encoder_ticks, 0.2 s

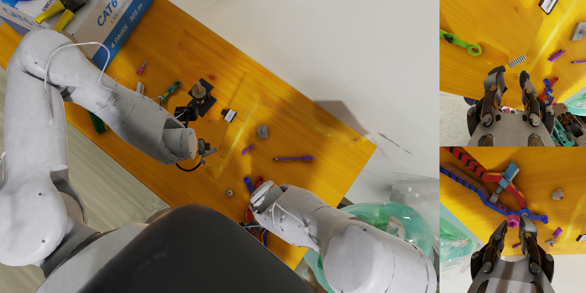R joints 29 -101 -65 -103 -62 -23 3, 299 -54 75, 0 0 -100, 14 99 0, 24. L joints -8 -41 45 -119 -95 32 36, 327 221 88, 29 -2 -96, 61 -77 20, 28. Camera 182 20 1039, 19 16 -97, 63 -78 0
2383,895,1308,880,1340,1782,2086,24,1957,1579,2558,699,963,2415,2454,28

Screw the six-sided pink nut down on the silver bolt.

2363,895,1320,920,1242,1763,2029,12,1957,1579,2558,699,963,2415,2454,28
